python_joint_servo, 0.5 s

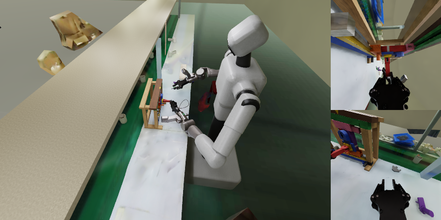R joints -42 36 16 -119 20 14 13, 386 -314 82, 86 25 -45, 35 -93 14, 28. L joints -29 39 80 -100 -128 -9 -20, 388 -73 111, 55 -84 1, -3 0 100, 15. Camera 303 798 906, 10 -70 -71, -99 -15 0
right.servo_j([-0.735, 0.623, 0.288, -2.085, 0.351, 0.240, 0.235])
right.gripper.move(0.028)
left.servo_j([-0.509, 0.684, 1.399, -1.737, -2.236, -0.151, -0.354])
left.gripper.move(0.015)

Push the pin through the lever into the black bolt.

right.servo_j([-0.677, 1.005, 0.463, -1.901, 0.555, 0.673, 0.568])
left.gripper.move(0.000)
